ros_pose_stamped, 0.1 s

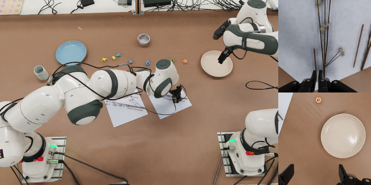R 409 -446 224, 0 0 -100, 70 -71 0, 88. L 273 -221 23, -7 -34 -94, 98 -19 0, 9. Camera -238 22 1154, 44 -1 -90, -3 -100 -1
right_pose: {position: {x: 0.4094, y: -0.4461, z: 0.2237}, orientation: {x: 0.926, y: 0.378, z: -0.001, w: 0.001}}
right_gripper: {position: 0.0880}
left_pose: {position: {x: 0.2725, y: -0.2214, z: 0.0229}, orientation: {x: 0.760, y: 0.626, z: -0.136, w: 0.110}}
left_gripper: {position: 0.0091}

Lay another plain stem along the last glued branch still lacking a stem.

right_pose: {position: {x: 0.4094, y: -0.4463, z: 0.2238}, orientation: {x: 0.926, y: 0.378, z: -0.001, w: 0.001}}
right_gripper: {position: 0.0883}
left_pose: {position: {x: 0.2732, y: -0.2166, z: 0.0545}, orientation: {x: 0.761, y: 0.626, z: -0.136, w: 0.106}}
left_gripper: {position: 0.0088}
